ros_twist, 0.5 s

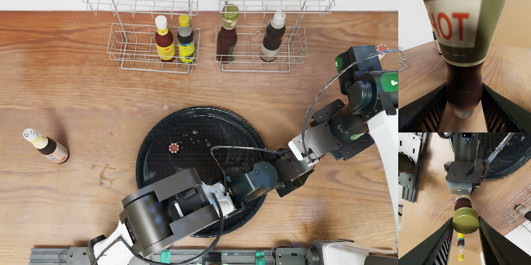R 242 -229 239, 2 1 -100, 85 52 2, 42. L 235 -223 95, 43 -86 -27, -90 -45 0, 53. Camera 28 30 896, 34 1 -94, 0 -100 0

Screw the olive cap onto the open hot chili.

right_twist: {linear: {x: -0.001, y: -0.001, z: -0.002}, angular: {x: 0.00, y: 0.00, z: 0.00}}
right_gripper: {position: 0.039}
left_twist: {linear: {x: 0.000, y: 0.000, z: 0.000}, angular: {x: 0.01, y: 0.00, z: 0.00}}
left_gripper: {position: 0.012}
